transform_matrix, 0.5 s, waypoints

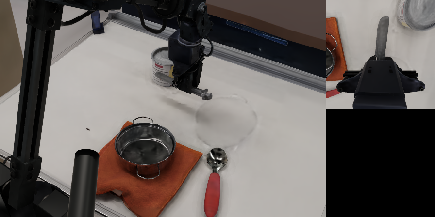R 365 -29 65, 1 0 -100, 100 -2 1, 17. Camera -165 -297 547, 63 38 -67, 52 -85 0
matrix: 0.023 1.000 0.014 0.365 1.000 -0.023 0.000 -0.029 0.000 0.014 -1.000 0.065; gripper: 0.017

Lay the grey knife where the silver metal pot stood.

matrix: 0.033 0.999 -0.006 0.390 0.999 -0.033 0.001 -0.065 0.001 -0.006 -1.000 0.034; gripper: 0.000
